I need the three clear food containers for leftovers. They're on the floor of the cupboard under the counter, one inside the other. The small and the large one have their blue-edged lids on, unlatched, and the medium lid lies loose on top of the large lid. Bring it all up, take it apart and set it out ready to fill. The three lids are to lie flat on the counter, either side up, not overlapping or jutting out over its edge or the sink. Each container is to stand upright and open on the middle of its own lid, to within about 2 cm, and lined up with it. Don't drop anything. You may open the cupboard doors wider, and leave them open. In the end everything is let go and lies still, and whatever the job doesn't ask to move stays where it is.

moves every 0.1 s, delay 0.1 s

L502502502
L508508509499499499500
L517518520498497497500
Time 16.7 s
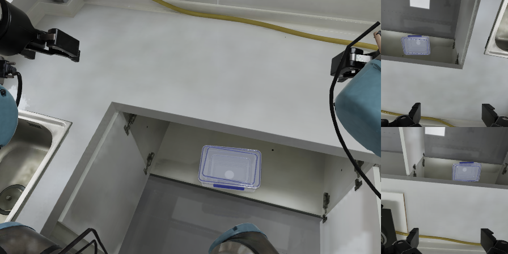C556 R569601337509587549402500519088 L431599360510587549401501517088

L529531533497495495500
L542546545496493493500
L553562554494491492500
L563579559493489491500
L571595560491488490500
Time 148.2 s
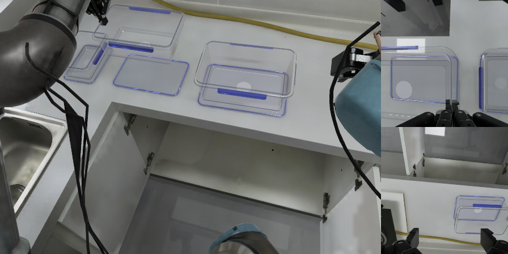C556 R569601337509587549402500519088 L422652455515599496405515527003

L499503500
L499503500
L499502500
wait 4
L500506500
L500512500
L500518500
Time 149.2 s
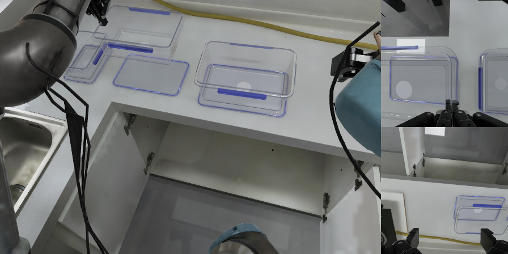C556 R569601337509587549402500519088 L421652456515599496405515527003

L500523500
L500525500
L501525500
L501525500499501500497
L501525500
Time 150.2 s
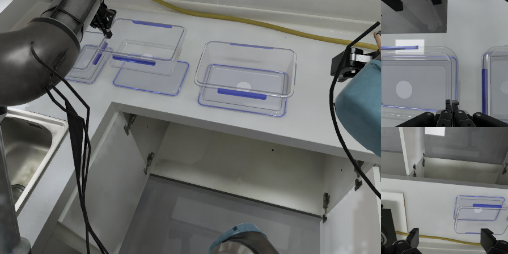C556 R569601337509587549402500519088 L421667456514599495405515527003

L501524500
L501519500
L501518500
L501516500
L501516499
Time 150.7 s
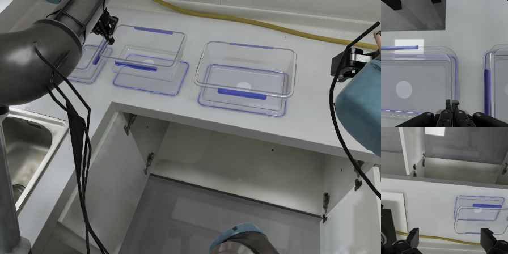C556 R569601337509587549402500519088 L421673456514599495405515527003

L501515499
L501514499
L501513500
L501512500
L501511500
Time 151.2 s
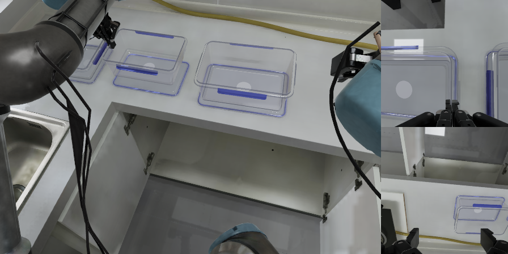C556 R569601337509587549402500519088 L421676456514599495405515527003

L501510500
L501509500
L501508500
L501508500
L501507500
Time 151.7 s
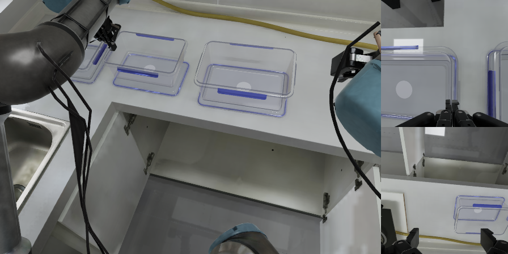C556 R569601337509587549402500519088 L421679456514599495405515527003

L501507499
L501506499
L501506499
L501505500
L501505500
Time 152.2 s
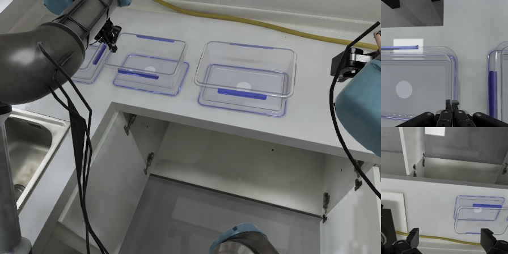C556 R569601337509587549402500519088 L421681456514599495405515527003

L501505500
L501505500
L501505500
L501505500
L501505500
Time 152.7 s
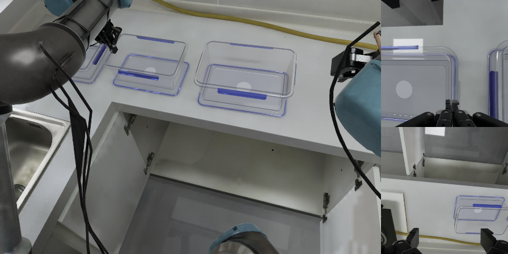C556 R569601337509587549402500519088 L421682456514599495405515527003

L501505499
L501504499
L501503499
L501502499
hold
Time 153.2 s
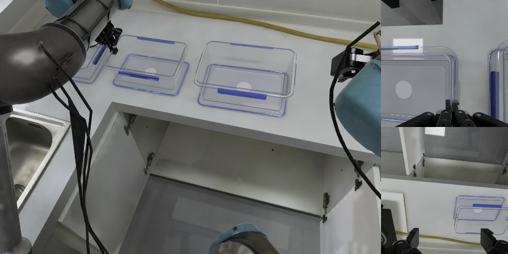C556 R569601337509587549402500519088 L421683456514599495405515527003

hold
hold
hold
L500499501500500500540
L500499501500500500540
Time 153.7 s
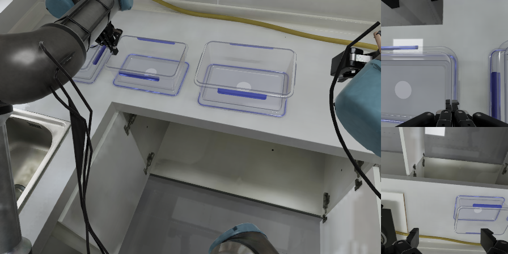C556 R569601337509587549402500519088 L421683455514599495405515527003

L500499501500500500540
L500499501500500500540
L500499500500500500540
L500500500500500500540
L500500500500500500540
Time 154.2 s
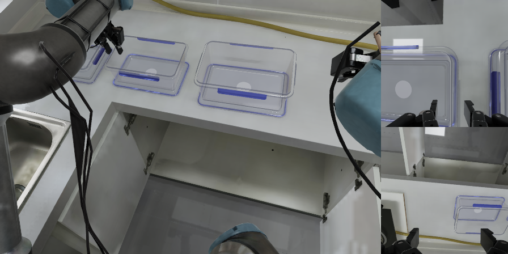C556 R569601337509587549402500519088 L421683456514599495405515527043

L500500500500500500540
L500500500500500500538
L499500500500500500524
L499500500500500500510
L499500500500500500505
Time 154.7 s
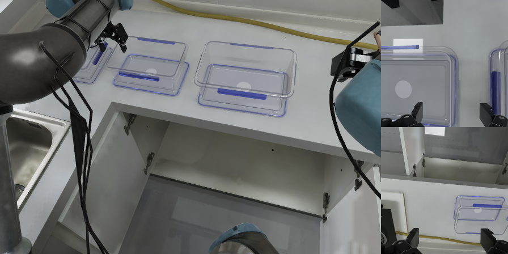C556 R569601337509587549402500519088 L422683456514599495405515527084

hold
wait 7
L497479500
L494457500
L491438493
L489423485
